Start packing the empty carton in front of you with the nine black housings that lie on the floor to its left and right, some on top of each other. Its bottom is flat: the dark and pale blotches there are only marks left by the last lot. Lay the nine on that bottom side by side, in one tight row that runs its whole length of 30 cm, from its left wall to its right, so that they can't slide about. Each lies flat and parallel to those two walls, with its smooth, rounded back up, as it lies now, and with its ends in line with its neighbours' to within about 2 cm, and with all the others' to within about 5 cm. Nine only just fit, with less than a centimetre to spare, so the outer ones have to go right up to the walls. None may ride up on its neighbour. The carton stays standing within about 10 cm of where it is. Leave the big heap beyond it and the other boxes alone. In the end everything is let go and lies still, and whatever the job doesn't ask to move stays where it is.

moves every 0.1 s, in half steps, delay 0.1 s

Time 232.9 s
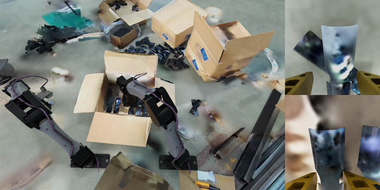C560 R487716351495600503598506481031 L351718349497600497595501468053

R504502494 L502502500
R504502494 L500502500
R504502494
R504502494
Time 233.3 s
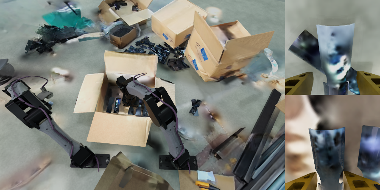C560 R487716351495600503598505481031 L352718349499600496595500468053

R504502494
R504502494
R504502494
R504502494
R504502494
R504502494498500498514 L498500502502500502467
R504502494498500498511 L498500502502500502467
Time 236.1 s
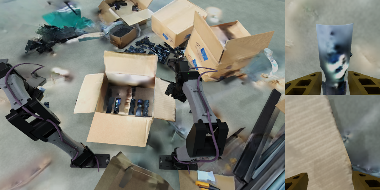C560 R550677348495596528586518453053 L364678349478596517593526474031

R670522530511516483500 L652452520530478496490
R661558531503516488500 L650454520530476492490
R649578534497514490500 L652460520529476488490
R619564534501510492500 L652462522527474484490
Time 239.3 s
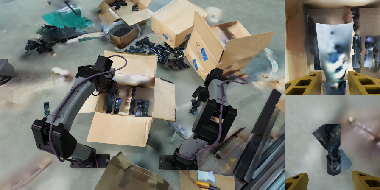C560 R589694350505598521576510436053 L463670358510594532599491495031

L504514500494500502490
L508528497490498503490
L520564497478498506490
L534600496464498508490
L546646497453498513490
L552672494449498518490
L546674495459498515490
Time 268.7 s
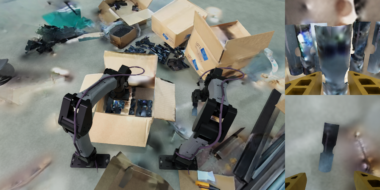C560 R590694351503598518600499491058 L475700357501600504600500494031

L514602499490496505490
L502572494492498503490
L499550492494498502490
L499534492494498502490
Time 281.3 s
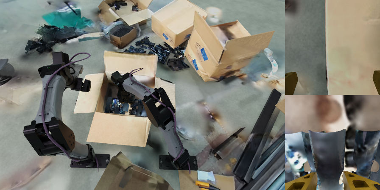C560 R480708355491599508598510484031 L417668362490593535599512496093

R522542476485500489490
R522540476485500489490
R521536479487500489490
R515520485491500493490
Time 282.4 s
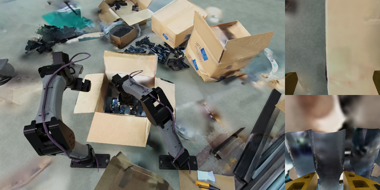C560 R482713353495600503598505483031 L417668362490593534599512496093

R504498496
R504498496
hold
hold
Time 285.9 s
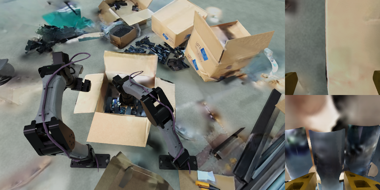C560 R483714352496600502599504483037 L417668362490593534599512496093

R500508500498500500494
R496490502502500504494
R494470506504500506495
R496428502511500511500
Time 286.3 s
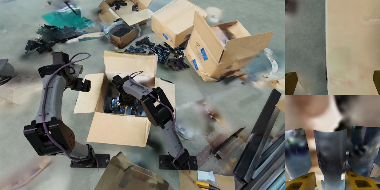C560 R482714352496600503598505483035 L417668362490593534599512496093

R496386504519500517500
R494332502528500524515
R496296502534500530515
R500294498532500528529
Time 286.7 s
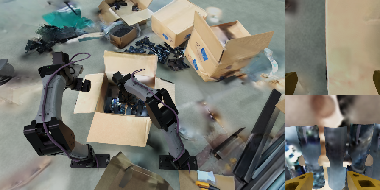C560 R481702353488599512598514484045 L417668362490593534599512496093

R505308492530500524521
R505346490521500519531
R507372489517500515520
R509408489511500511515
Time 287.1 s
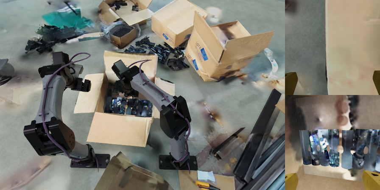C560 R480678355475593528595529488084 L417668362490593534599512496093

R511432487507500508506
R511448485504500504500
R509452485
R509452487
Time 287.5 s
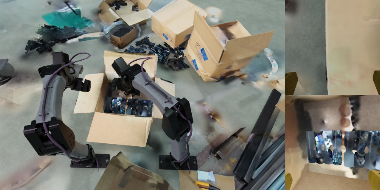C560 R480674355473592530594531488094 L417668362490593534599512496093

R509452489504500506500
R509452491504500506500
R507456491504500506500
R504470494
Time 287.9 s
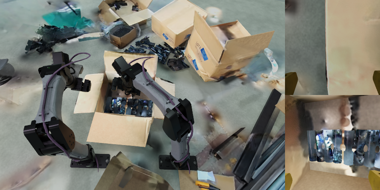C560 R480670354472591531594533489094 L417668362490593534599512496093

R502490494
R500506496
R500510500
R500508502
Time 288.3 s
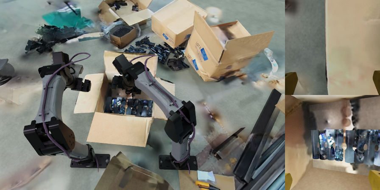C560 R481667353470590532593534489094 L417668362490593534599512496093

R498508502
R498508502
R498508502
R498506502
R498506502
R498506502
R498506502
R498506502
R498506502
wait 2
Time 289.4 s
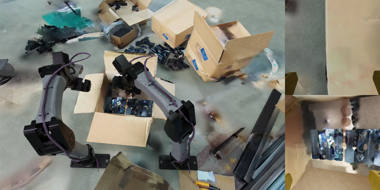C560 R481668353471590531593534489094 L417668362490593534599512496093

hold
hold
hold
hold
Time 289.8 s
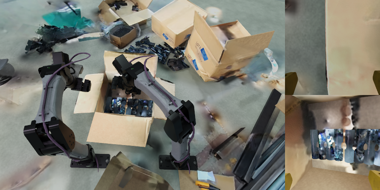C560 R481668353471591531594534489094 L417668362490593534599512496093

hold
hold
hold
hold
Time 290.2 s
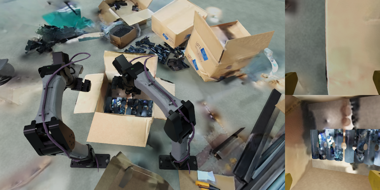C560 R481668353471591531594534489094 L417668362490593534599512496093

done
